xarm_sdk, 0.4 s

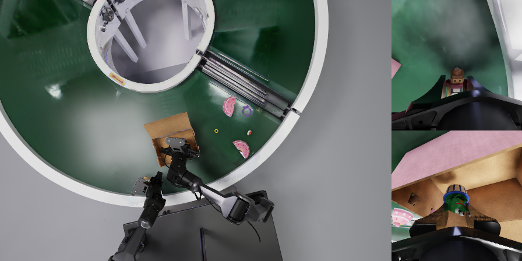R 386 -28 89, 46 -16 -87, 34 94 0, 28. L 239 153 34, 24 26 -94, -80 61 -3, 28. Camera 380 -85 1189, 4 -2 -100, -26 -97 1
right.set_servo_cartesian([385.7, -27.8, 88.5, 179.9, 29.0, 160.0])
right.set_gripper_position(285)
left.set_servo_cartesian([239.5, 153.4, 34.1, -178.0, 20.6, -126.5])
left.set_gripper_position(283)

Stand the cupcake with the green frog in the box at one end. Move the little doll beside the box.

right.set_servo_cartesian([386.5, -29.3, 88.4, 180.1, 29.0, 160.0])
right.set_gripper_position(262)
left.set_servo_cartesian([234.1, 167.4, 17.3, -183.0, 22.7, -129.1])
left.set_gripper_position(235)
